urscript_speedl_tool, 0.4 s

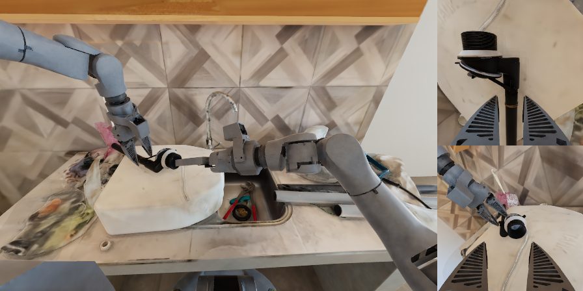R -93 338 470, -81 39 44, 58 47 66, 88. L -292 380 563, 2 98 20, -58 17 -79, 51. Base. Camera 560, 0 50 86, 100 0 0

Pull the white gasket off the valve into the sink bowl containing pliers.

speedl(in_tool([0.000, 0.000, 0.000, 0.00, 0.00, 0.00]), a=5) # right
rq_move(69) # right
speedl(in_tool([-0.004, 0.008, 0.032, -0.02, -0.01, 0.00]), a=5) # left
rq_move(146) # left
set_base([0.000, 0.000, 0.000])
